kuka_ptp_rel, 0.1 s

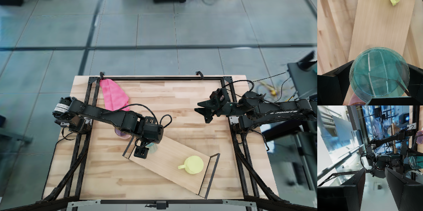R joints 1 42 27 22 -1 101, -2 -150 353, -1 99 15, -19 15 -97, 33. L joints -14 109 97 -64 0 1, -100 58 176, -6 -26 -96, -97 24 -1, 70. Camera -262 10 937, 42 0 -91, 0 -100 -1

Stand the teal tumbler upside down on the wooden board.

R: GRIP(34.4)
L: PTP_REL {A1 -0.08, A2 -0.18, A3 -0.59, A4 0.58, A5 0.00, A6 -0.10}
L: GRIP(29.2)
